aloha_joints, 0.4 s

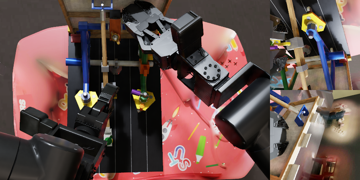R joints -23 -34 37 -105 -39 29 -3, 570 -39 236, 74 56 -37, 60 -80 -1, 0. L joints -88 25 -123 -126 -122 -60 -37, 382 8 150, 56 -31 -77, 75 -22 63, 19. Camera 301 7 858, 14 -8 -99, -1 -100 8
[-1.543, 0.434, -2.148, -2.198, -2.126, -1.047, -0.639, 0.23, -0.405, -0.587, 0.646, -1.828, -0.689, 0.506, -0.045, 0.00]

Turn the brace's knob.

[-1.569, 0.483, -2.114, -2.309, -2.049, -1.109, -0.700, 0.25, -0.405, -0.587, 0.646, -1.828, -0.689, 0.506, -0.045, 0.00]
